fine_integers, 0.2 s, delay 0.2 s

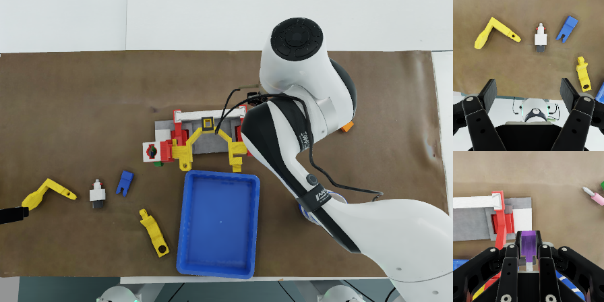R 661 -120 206, 4 -7 -100, 3 -100 8, 22. L 389 485 308, 0 0 -100, 8 -100 0, 81. Camera 459 2 858, 12 0 -99, -1 -100 0
66084,-12042,20640,30657,535,614,2202,38873,48469,30758,-31366,-1308,55,8062

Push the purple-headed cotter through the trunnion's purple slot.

65173,-10134,20179,31384,952,-95,17,38855,48456,30768,-31378,-1325,68,8076
